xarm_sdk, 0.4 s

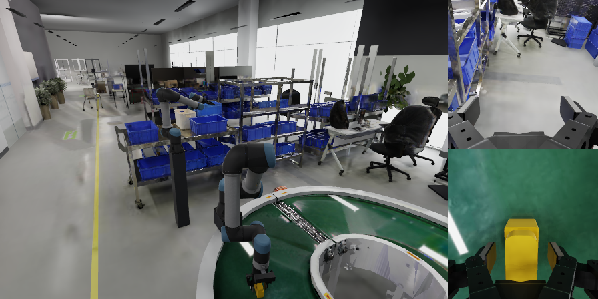R -66 -1056 32, 0 0 -100, -94 33 0, 56. L 546 830 568, 90 -11 -43, -5 -99 15, 85. Camera -584 -1697 1084, 42 83 -37, 89 -45 0
right.set_servo_cartesian([-66.1, -1056.0, 32.3, -179.8, 0.1, -109.2])
right.set_gripper_position(557)
left.set_servo_cartesian([545.6, 829.9, 568.0, 160.0, -63.0, 15.2])
left.set_gripper_position(846)

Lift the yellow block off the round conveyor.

right.set_servo_cartesian([-66.1, -1056.0, 26.4, -179.8, 0.0, -109.3])
right.set_gripper_position(554)
left.set_servo_cartesian([545.7, 829.9, 568.2, 160.0, -63.0, 15.2])
left.set_gripper_position(845)
